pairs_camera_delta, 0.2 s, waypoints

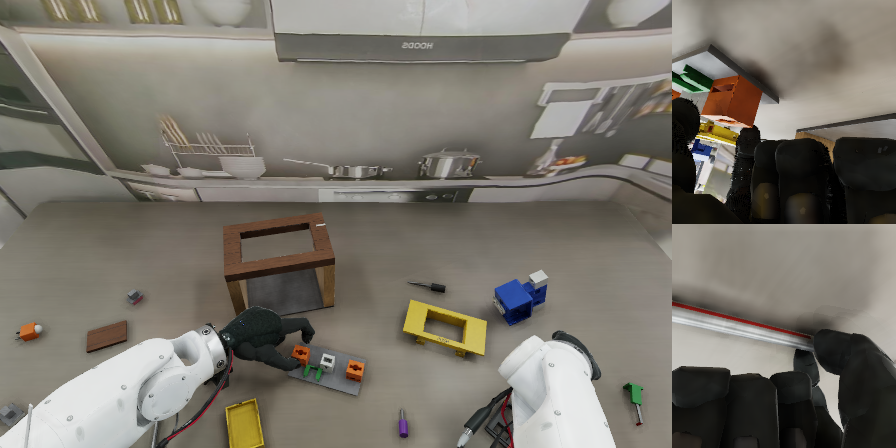R 391 253 730, -23 23 95, -97 -11 -21, 6, tips -11 -140 172, -13 -159 172, -15 -132 119, 0 -126 108, 13 -127 98. L -68 232 704, 77 60 20, 29 -61 73, 36, tips -16 132 190, -14 178 186, -9 142 118, 2 139 106, 16 129 87. Camera 694, 1 -72 -69

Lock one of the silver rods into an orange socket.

R: position x=+0 y=+0 z=+0 grip=-6 thumb thumb_x=+0 thumb_y=+0 thumb_z=+0 index index_x=+0 index_y=+0 index_z=+0 | L: position x=-5 y=-17 z=-13 rotation rx=+0.2 ry=-0.2 rz=-0.1 grip=+2 thumb thumb_x=+1 thumb_y=+1 thumb_z=+0 index index_x=+1 index_y=-1 index_z=+0
